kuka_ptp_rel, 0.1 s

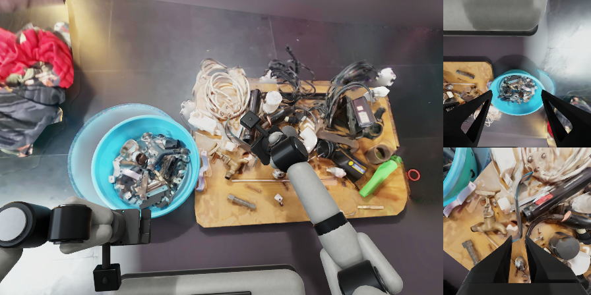R joints -20 22 -25 -87 -13 59 -46, 536 -156 87, 25 25 -94, 70 -71 0, 25. L joints -3 72 -6 -142 -24 -51 -92, 302 181 238, 0 -2 -100, -2 100 -2, 89. Camera 262 -2 891, 33 -5 -94, -4 -100 4

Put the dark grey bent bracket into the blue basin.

R: PTP_REL {A1 -0.05, A2 -1.10, A3 0.26, A4 2.12, A5 -0.65, A6 -1.47, A7 0.24}
R: GRIP(24.7)
